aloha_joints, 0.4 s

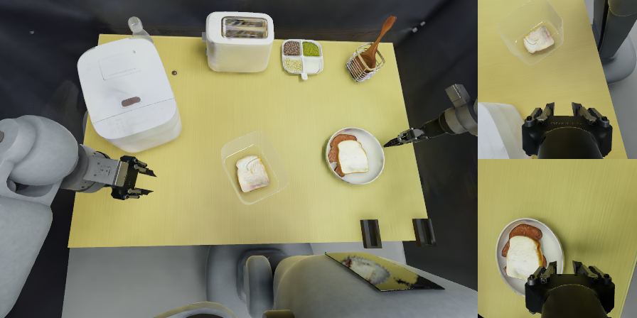R joints 46 39 -135 84 114 -38 -25, 405 -365 59, -5 35 -94, 19 -92 -35, 31. L joints 146 -20 -105 -122 -10 3 83, 253 373 208, 3 -30 -95, -98 18 -9, 35. Camera 147 197 846, 26 -6 -96, -2 -100 6
[2.550, -0.344, -1.829, -2.132, -0.178, 0.058, 1.452, 0.34, 0.811, 0.683, -2.349, 1.467, 1.994, -0.661, -0.429, 0.30]

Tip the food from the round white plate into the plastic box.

[2.614, -0.359, -1.884, -2.120, -0.195, 0.049, 1.437, 0.35, 0.820, 0.763, -2.427, 1.444, 2.047, -0.630, -0.474, 0.30]
